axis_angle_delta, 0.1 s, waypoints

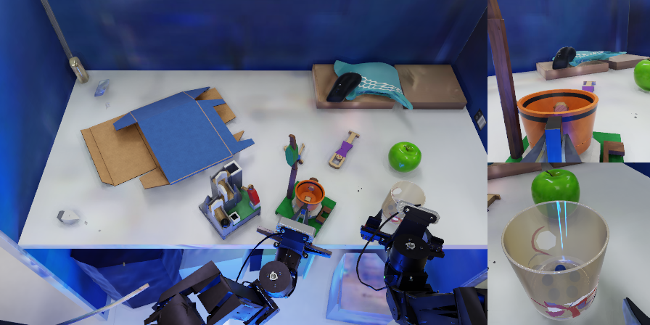R 363 -375 67, 86 -38 -34, -40 -92 0, 87. L 396 -157 64, 90 -41 16, -42 -91 0, 9. Camera -6 3 854, 57 -3 -82, -6 -100 0

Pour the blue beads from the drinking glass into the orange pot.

right position: 0.0 0.0 0.0; rotation: 0.37 0.07 0.93 0.5; gripper: 8.8
left position: 0.0 -0.1 -0.1; rotation: -0.74 -0.60 -0.31 1.6; gripper: 0.0
